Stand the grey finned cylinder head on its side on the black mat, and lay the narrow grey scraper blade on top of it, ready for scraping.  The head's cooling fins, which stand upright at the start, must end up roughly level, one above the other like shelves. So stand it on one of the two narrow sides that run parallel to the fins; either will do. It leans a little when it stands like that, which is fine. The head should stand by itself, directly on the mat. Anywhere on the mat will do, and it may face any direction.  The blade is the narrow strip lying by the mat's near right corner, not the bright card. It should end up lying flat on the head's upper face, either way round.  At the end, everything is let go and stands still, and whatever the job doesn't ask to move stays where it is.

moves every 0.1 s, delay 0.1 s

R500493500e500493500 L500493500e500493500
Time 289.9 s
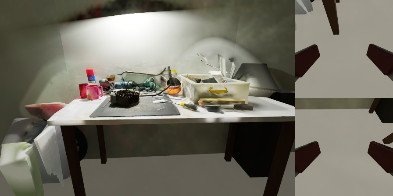C516 R608698389500565576600499501092e611662255 L396712375500569572600500499092e389664243 E500515

R498484501e499486499 L500489498e499486499
R498480500e499482499 L500485498e499482499
R499481500e499482499 L499484499e499482500
R499481501e499482500 L499484499e499482500
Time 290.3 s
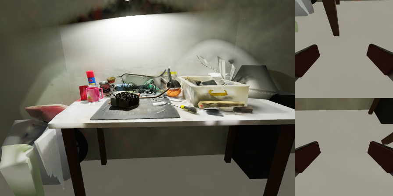C516 R608698389500566575600499501092e611662255 L396712375500569572600500499092e389665243 E500515

R499480501e500482500 L500483500e499482500
R499480500e500482500 L500482500e500482500
R499481500e499482499 L500482500e500482500
R499481500e499482500 L500483500e500482500
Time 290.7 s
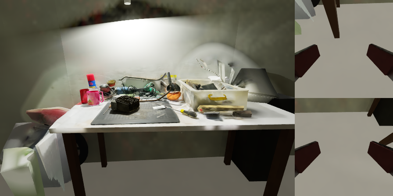C516 R608698389500566575600499501092e611662255 L396712375500569572600501499092e389665243 E500515

R499481500e499482500 L500483500e499482500
R499481501e500482500 L500482499e499482500
R499480501e500482500 L500482499e500482499
R499480500e499482499 L500483500e500482500
